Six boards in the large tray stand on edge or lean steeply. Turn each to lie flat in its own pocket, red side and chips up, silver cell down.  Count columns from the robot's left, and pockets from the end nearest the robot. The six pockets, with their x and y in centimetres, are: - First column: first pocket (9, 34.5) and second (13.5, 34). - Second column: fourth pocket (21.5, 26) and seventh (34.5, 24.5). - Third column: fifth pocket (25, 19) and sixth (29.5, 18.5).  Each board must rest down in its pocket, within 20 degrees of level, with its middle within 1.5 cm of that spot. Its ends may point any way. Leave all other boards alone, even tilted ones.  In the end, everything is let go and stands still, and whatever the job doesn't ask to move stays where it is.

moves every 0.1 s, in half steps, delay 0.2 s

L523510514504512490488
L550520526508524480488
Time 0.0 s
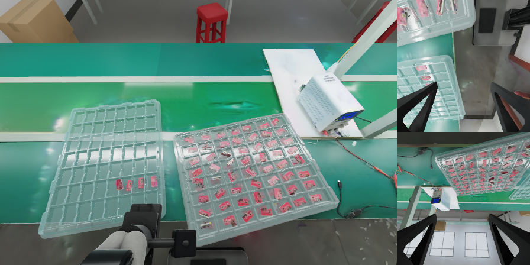C560 R577567239502581558400502500089e618561152 L471616243501600500500500400089e415528190

L556534529508524480474
L557540530507520481481
L561540526505520483491e515532534
L554538524505518486492e516528532
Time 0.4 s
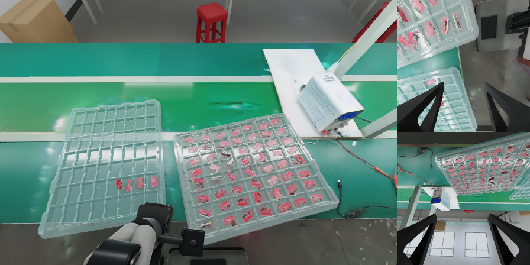C560 R577567239502581558400502500089e618561152 L481622249515599505483507402056e416533193

L550534520505516486492
L551536516504514484486
L547542515503514486490
L531524514503510491495
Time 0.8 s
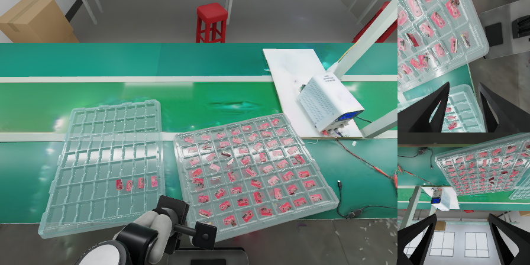C560 R577567239502581558400502500089e618561152 L488628253523597506474512404043e418538198

L530520509503510491487
L530524509504512490487
L527528509504510490494
L526524505503508491500
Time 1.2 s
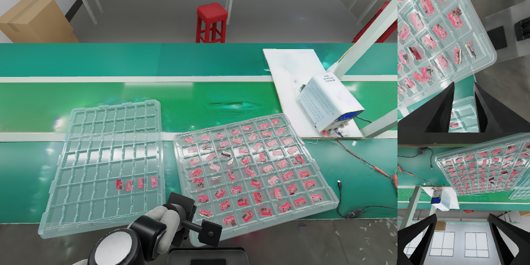C560 R577567239502581558400502500089e618561152 L493633256529595507468516407024e420544200

L521516507503506491500
L520512505501506493500
L516512504501506496500
L514510503501504496500
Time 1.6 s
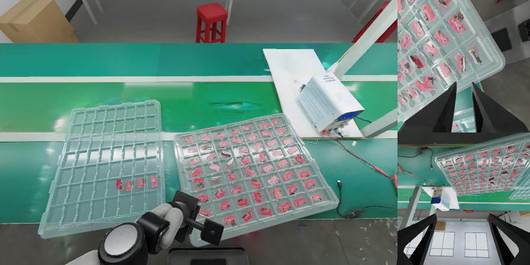C560 R577567239502581558400502500089e618561152 L496637257534594506464519409024e421547201

L514510500
L511510500
L513512498
L513510498
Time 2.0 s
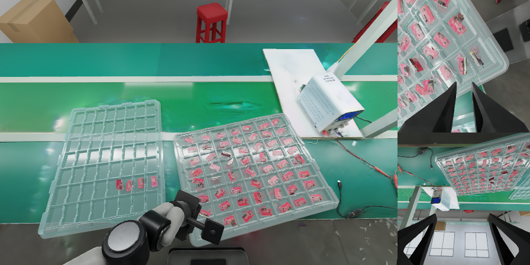C560 R577567239502581558400502500089e618561152 L497638257535593506463520409024e421549202

L508508497
L508504497
L507504498
L507504498
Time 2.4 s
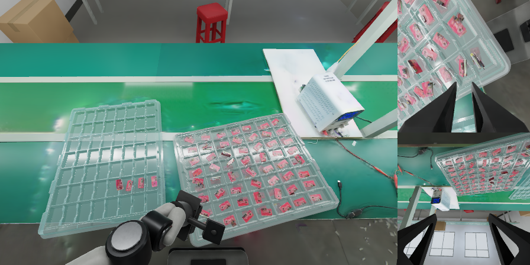C560 R577567239502581558400502500089e618561152 L498639257535593507463520409024e422550202

L507504498
L506502497
hold
hold
hold
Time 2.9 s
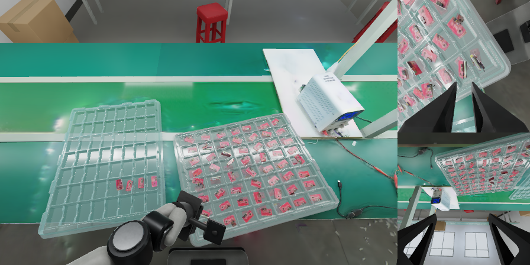C560 R577567239502581558400502500089e618561152 L498640257536593506463520409024e422551202

L503504500
L506508500
L507510501
L504510501
L504510501500498500500
L504510501
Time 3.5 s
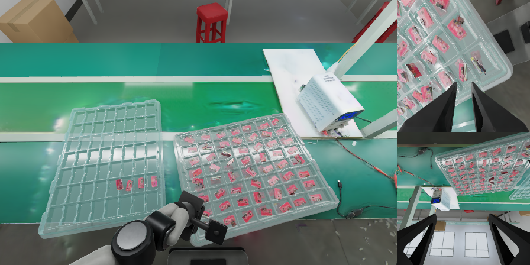C560 R577567239502581558400502500089e618561152 L500641257536593506463521410024e422552203

L504510501
L504508501
L501510501
L501510501
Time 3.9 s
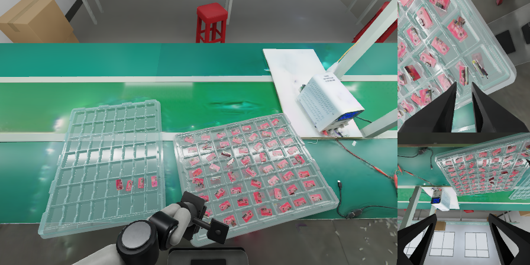C560 R577567239502581558400502500089e618561152 L501643257536593507463521409024e423554203

L501512501
L501508501
L503508500
L501510501
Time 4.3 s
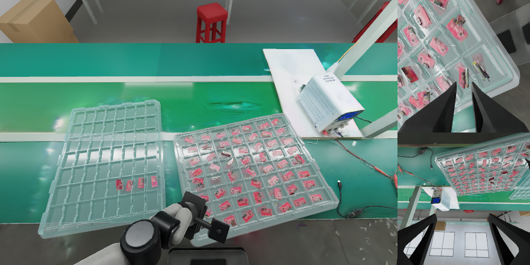C560 R577567239502581558400502500089e618561152 L502645258536593507463521409024e424555204

L501508501
L500504500
L501502501
L501500504
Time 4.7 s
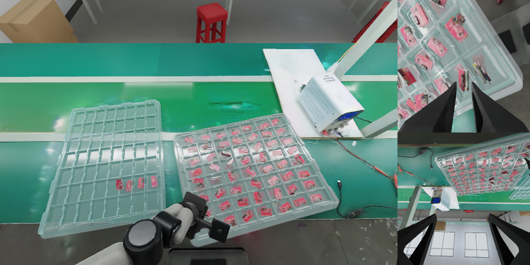C560 R577567239502581558400502500089e618561152 L502646258536593507463521409024e425556204

L502500507
L500498511
L499496510
L500498508
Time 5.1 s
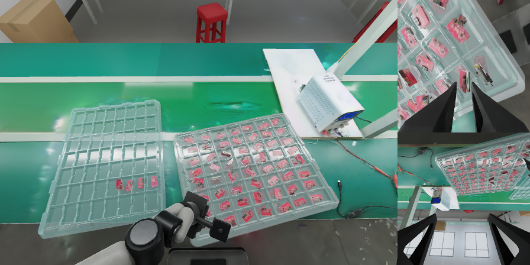C560 R577567239502581558400502500089e618561152 L503646259536593507464521409024e425556205

L502500507
L502498507
L500498503499498501495
L499498501499498501495
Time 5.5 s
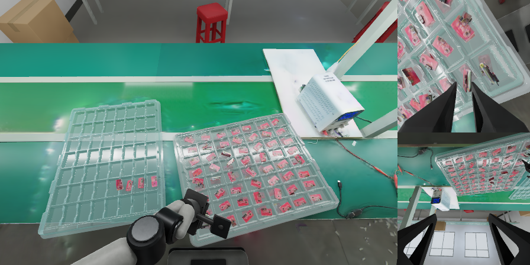C560 R577567239502581558400502500089e618561152 L503646260536593507464521409024e426557205

L500498500499500501492
L500498500500500500492
L499500499497500500493
L499500499499500499495
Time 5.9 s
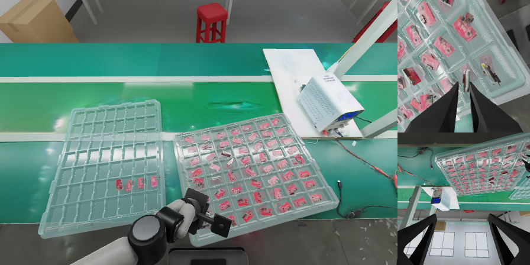C560 R577567239502581558400502500089e618561152 L503646260536593507464521409012e426557205

hold
hold
hold
hold
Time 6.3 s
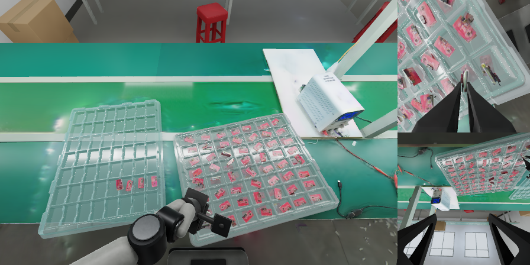C560 R577567239502581558400502500089e618561152 L504646260536593507464521409010e426557205

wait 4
L499498499500486503500
L496498496500472503500
L504496493501468499500
L503498494501468499500
L504500490499468499500
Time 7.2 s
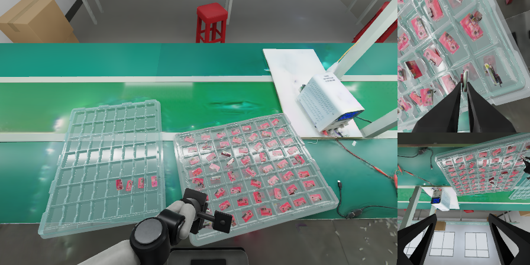C560 R577567239502581558400502500089e618561152 L503645261534593514479521405010e426558205

L506496497500468500500
L507496496500468500500
L511498491500470497500
L513498493500470497500
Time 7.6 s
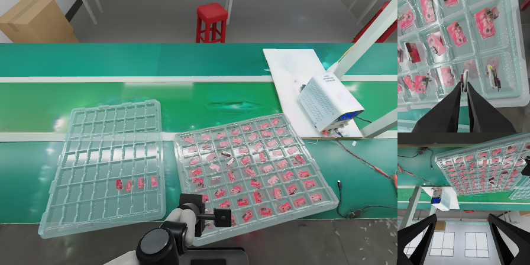C560 R577567239502581558400502500089e618561152 L501646261527594522506521402010e426563203

L510502493500470497500
L513500490500484497506
L511500486500496497506
L508500483496500499508
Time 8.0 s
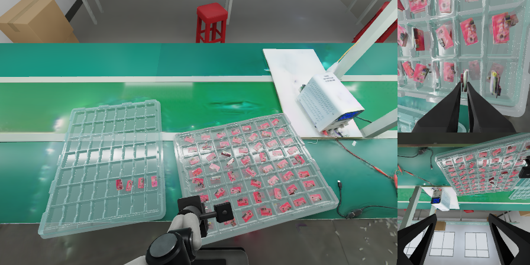C560 R577567239502581558400502500089e618561152 L501646260524593527522521405013e428568201

L508500477491500497505
L511498480490500496500
L515496484489502497500
L510490487489502497500
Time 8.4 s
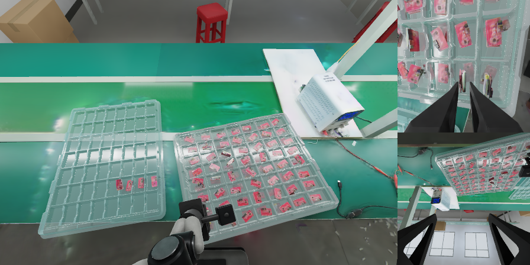C560 R577567239502581558400502500089e618561152 L503646257526594523522518404018e428569201

L510486484489502497500
L504480493501504501500
L504470501514506503500
L496476487513504501506
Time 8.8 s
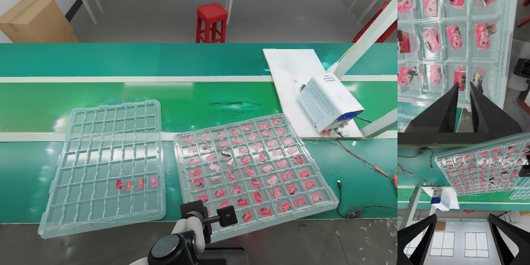C560 R577567239502581558400502500089e618561152 L504644255527595518522512403018e427568201

L488490466504502501506
L488496463
L492498468
L495496476
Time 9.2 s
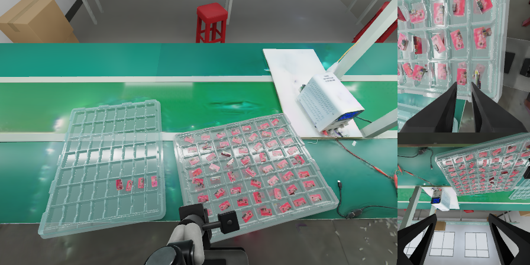C560 R577567239502581558400502500089e618561152 L502640253527593524520519404023e425566199

L497498477
L498498479
L500498483e497484503
L501502490e500486508
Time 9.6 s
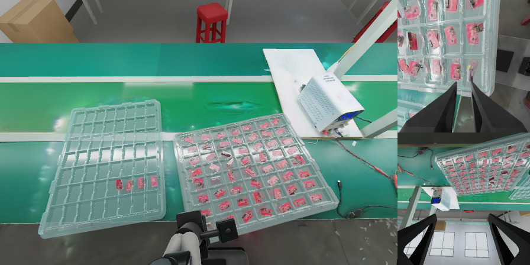C560 R577567239502581558400502500089e618561152 L502639250527593524520519404023e423565198

L503504503
L502510507
L507506504
L509502503
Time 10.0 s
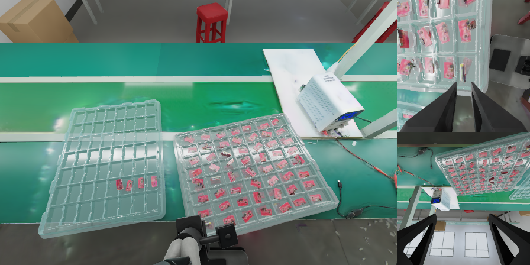C560 R577567239502581558400502500089e618561152 L501641248526594522520517404023e423564198

L504500501
hold
hold
hold
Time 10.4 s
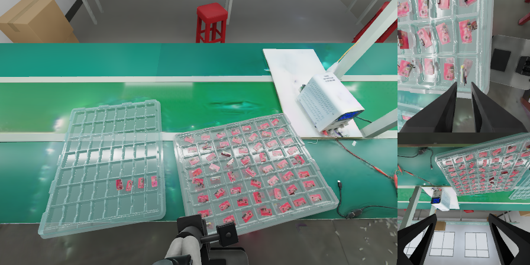C560 R577567239502581558400502500089e618561152 L502641248526594522520517404023e424564198

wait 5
L504502501
L506506503
L506510503
L501508501
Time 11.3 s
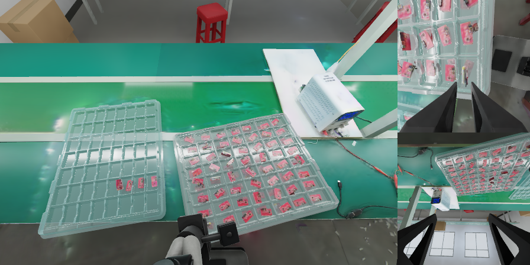C560 R577567239502581558400502500089e618561152 L503641249527593523520518404023e424565199

L503508500
L503510500
L501514501
L503514500
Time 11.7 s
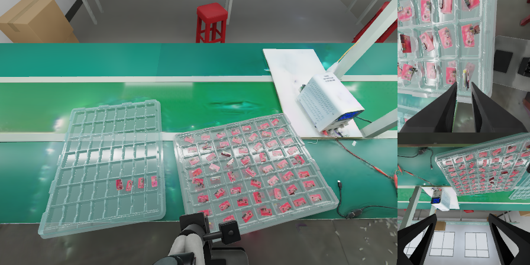C560 R577567239502581558400502500089e618561152 L504643250527593524520519404023e425566199

L501512499
L501510499
L501512499
L501514499
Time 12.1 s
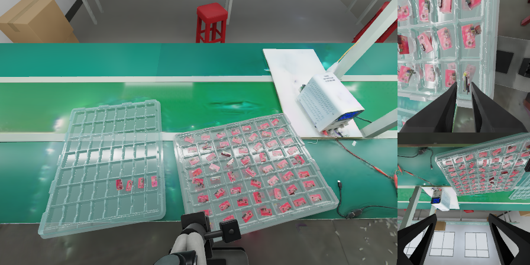C560 R577567239502581558400502500089e618561152 L504644250527593524520519404023e426567200

L501510496497498500495
L499506496499498501495
L499504496499500501492e501494504
L497502497499500501492e500492506
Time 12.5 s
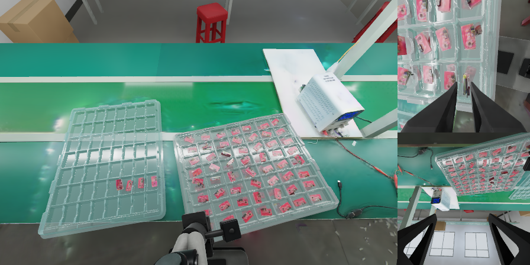C560 R577567239502581558400502500089e618561152 L505645250527593524520519404017e426568200

L497502497497500500493
hold
L499504496
L499504496
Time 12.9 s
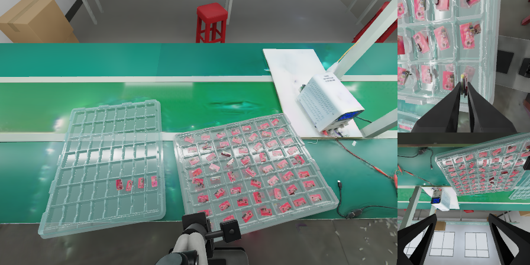C560 R577567239502581558400502500089e618561152 L505646250526594524520519404011e427567200

hold
hold
hold
hold
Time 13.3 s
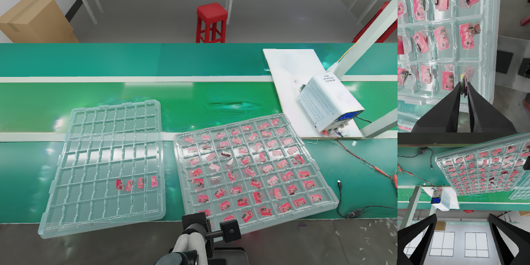C560 R577567239502581558400502500089e618561152 L505646250527594523520518404011e427567201

hold
L500496497489498497500
L501494493476498496500
L504496490472498495500
L506496491473498493500
L508498491473498493500
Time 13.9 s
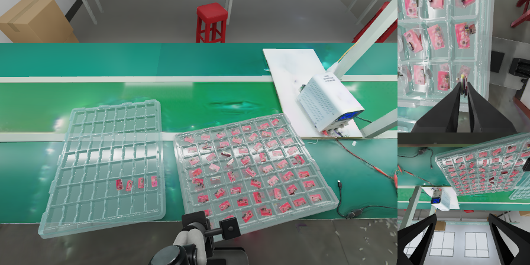C560 R577567239502581558400502500089e618561152 L505646248529595510521504402011e427566202

L508498491473498493500
L508498497484500496506
L504498504496500499506
L502498510507500501509
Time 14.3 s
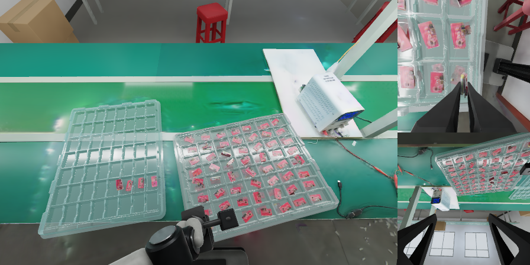C560 R577567239502581558400502500089e618561152 L506646246532594495523487404012e428565204

L499496513516502504506
L497496514521502504500
L502492510521502504500
L499494504518500504500
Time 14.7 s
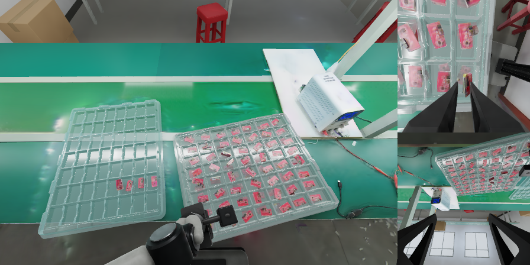C560 R577567239502581558400502500089e618561152 L505645250530595503523496403020e428565204

L500486506518500504500
L499480504523506505500
L501478499526512505500
L508480524518508504500
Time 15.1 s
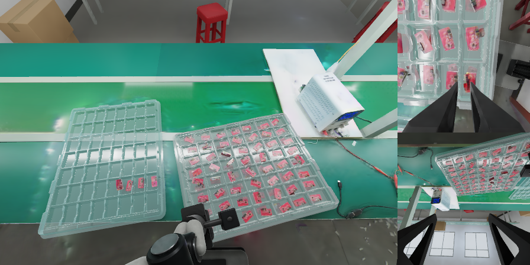C560 R577567239502581558400502500089e618561152 L505643252528595516522510403020e428565203

L512478562513504501500
L518480582508504500500
L523482580508504500500
L522486563507504498500
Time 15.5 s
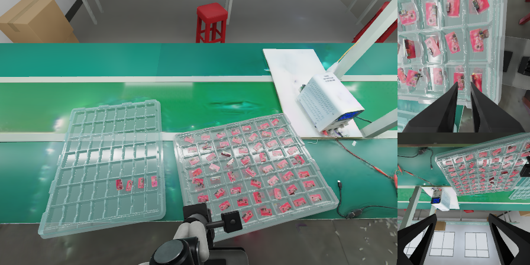C560 R577567239502581558400502500089e618561152 L505642259526594521517517403020e429564205

L522486560507504498500
L517490563
L517490561
L518490539504502499500
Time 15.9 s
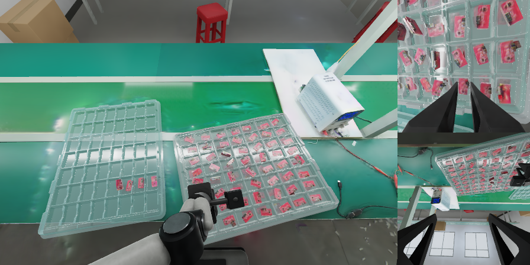C560 R577567239502581558400502500089e618561152 L508641271526594524516520403020e434564211

L516492529506504500500
L512496528
L510496527
L510492524
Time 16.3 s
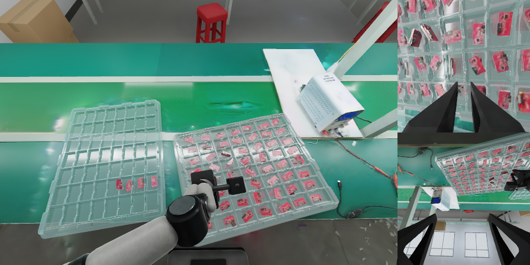C560 R577567239502581558400502500089e618561152 L510640279526593525515522404020e438564214

L510492518504502499500
L509494517
L507496513
L507498510
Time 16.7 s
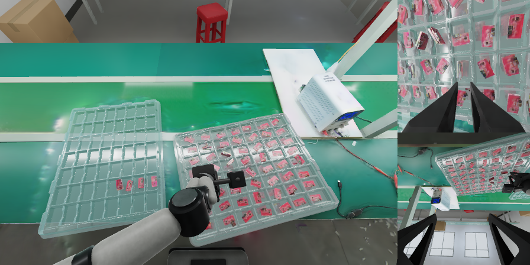C560 R577567239502581558400502500089e618561152 L510640282526593526514523404020e439564215

L509502508
L509504506
L507502504
L506500503
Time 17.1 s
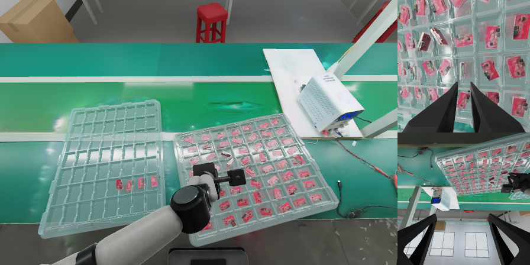C560 R577567239502581558400502500089e618561152 L511641283526593527514524404020e440564216

L506500503
L507498501
L507496501
L504496501
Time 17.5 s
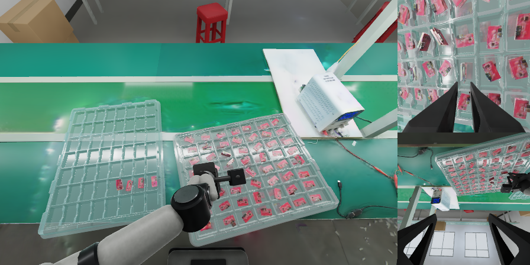C560 R577567239502581558400502500089e618561152 L511641284526593527514524404020e441564216

L504496501
L506498500
L504498499
hold
hold
